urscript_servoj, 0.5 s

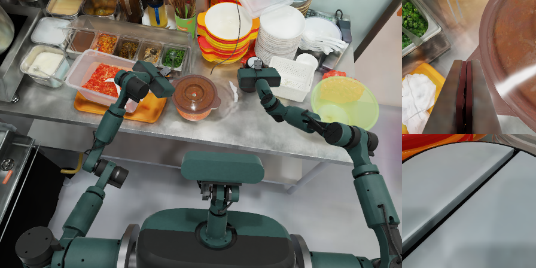R joints 35 96 116 43 26 -25 -48, 763 -149 120, 88 8 -48, 9 -100 0, 73. L joints -16 98 -65 -59 -28 80 16, 660 184 136, 53 -42 -74, -71 -70 -11, 0. Camera -4 42 1100, 41 1 -91, 6 -100 2
servoj([0.6038, 1.6753, 2.0160, 0.7436, 0.4587, -0.4281, -0.8399]) # right
rq_move(40) # right
servoj([-0.2861, 1.7129, -1.1355, -1.0358, -0.4944, 1.3987, 0.2777]) # left
rq_move(255) # left

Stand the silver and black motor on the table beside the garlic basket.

servoj([0.6034, 1.6756, 2.0184, 0.7447, 0.4609, -0.4290, -0.8482]) # right
rq_move(0) # right
servoj([-0.2902, 1.7125, -1.1341, -1.0296, -0.4933, 1.3989, 0.2813]) # left
